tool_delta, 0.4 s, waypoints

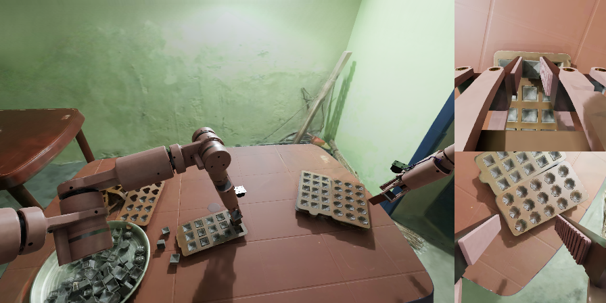R 444 478 446, -26 91 32, 77 -1 64, 69. L 26 580 446, 24 97 9, 39 -1 -92, 23. Base. Camera 618, 0 58 81, 100 0 0

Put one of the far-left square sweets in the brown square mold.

R500500500500500500501 L500500500500500500512 B500500500
